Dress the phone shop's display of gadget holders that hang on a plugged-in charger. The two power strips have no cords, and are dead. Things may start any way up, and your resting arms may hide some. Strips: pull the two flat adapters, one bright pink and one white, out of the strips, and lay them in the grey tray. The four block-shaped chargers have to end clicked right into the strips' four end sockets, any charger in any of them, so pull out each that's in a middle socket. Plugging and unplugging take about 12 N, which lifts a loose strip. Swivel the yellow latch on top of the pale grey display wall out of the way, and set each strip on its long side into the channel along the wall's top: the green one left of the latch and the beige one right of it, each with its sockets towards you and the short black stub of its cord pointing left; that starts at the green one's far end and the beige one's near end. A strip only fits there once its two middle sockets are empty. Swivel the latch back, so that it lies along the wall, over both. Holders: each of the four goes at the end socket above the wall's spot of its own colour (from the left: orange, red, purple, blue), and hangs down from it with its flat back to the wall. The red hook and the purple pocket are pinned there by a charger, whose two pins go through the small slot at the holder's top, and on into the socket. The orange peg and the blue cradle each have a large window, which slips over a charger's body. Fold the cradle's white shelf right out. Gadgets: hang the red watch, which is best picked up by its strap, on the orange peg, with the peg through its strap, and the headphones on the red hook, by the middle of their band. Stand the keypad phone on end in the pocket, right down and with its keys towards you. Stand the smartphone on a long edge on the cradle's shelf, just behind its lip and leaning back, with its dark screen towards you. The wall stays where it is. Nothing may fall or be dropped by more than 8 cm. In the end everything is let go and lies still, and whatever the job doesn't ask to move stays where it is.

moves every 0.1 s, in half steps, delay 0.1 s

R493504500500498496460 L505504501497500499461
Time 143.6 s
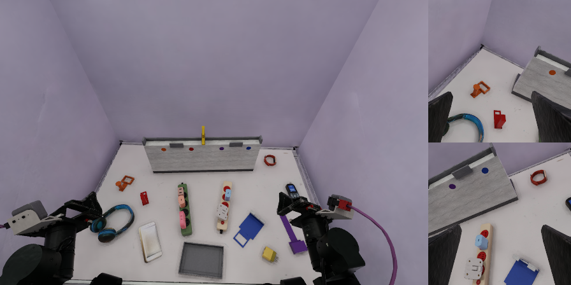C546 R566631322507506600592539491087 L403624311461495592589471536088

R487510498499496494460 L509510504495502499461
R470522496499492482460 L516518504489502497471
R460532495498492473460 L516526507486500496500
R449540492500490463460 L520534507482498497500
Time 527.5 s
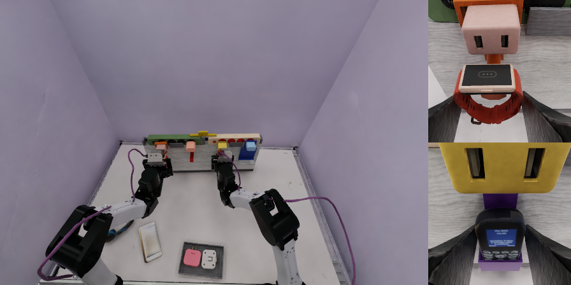C546 R510678400494500600600500506050 L441671386493505600600499507064

L501506522
L501506522
L501508522
L501508522499502503500
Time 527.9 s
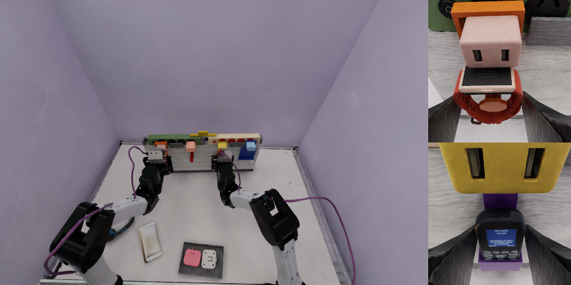C546 R510678400494500600600500506050 L441671389493504600600499507064

L500512521
L500512521
L500510521
L502506520
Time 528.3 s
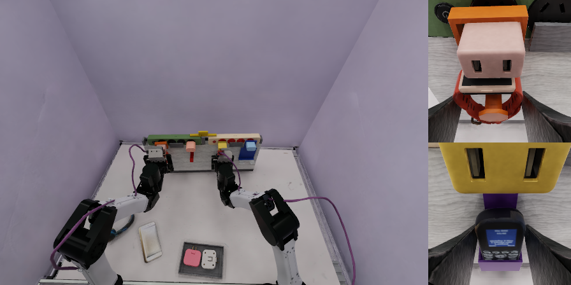C546 R510678400494500600600500506050 L440671392493504600600499507064

L504508514
L502510508
L503516505496502505500
L502520503496500505500
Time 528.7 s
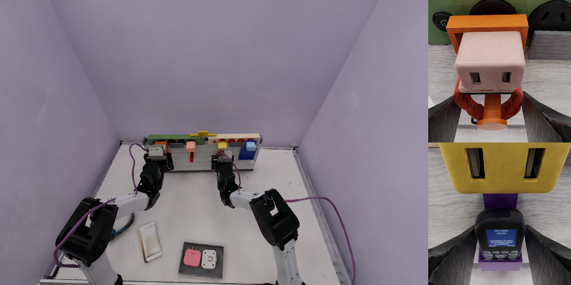C546 R510678400494500600600500506050 L440671393494504600600498507064

L503524505494500506500
L501526506494500506500
L500520504496500505500
L502516503
L502512503
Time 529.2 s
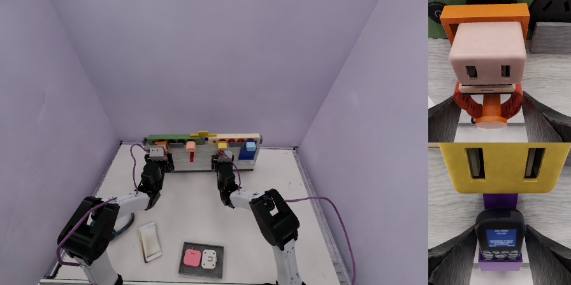C546 R510678400494500600600499506050 L441673394494505600600499506064

L502510503
L502510503
L502510503
L501508502
L501504502
hold
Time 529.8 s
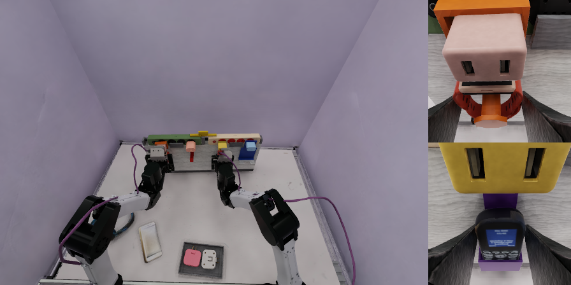C546 R510678400494500600600499506050 L441674394494506600600500506064

hold
hold
hold
hold
R500500500500500500538 L500500500500500500524
